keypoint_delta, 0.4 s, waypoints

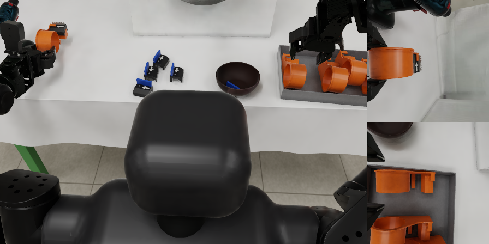R 332 558 753, -3 92 39, 99 8 -11, 64. L -460 620 899, 5 22 97, 99 8 -7, 47. Camera 685, -1 74 68, 100 2 0

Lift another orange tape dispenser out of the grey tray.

R500525510494499498503500500 L481514501456494504547501498
